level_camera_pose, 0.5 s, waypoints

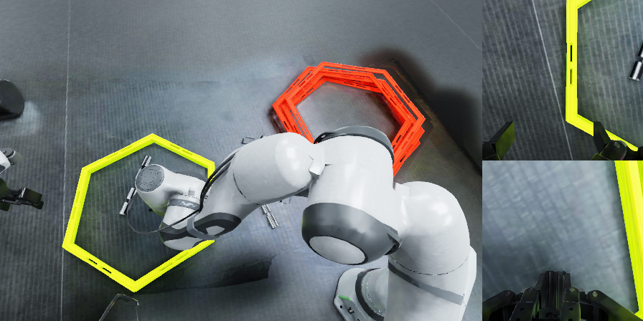R -213 903 241, -1 100 0, 98 1 -19, 24. L -606 720 224, 0 100 0, 100 0 5, 88. Camera 925, 0 89 46, 100 0 0
R447726310499600500598501481024 L348680306500600500600500505088

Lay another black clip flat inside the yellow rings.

R446727310500600500598500479000
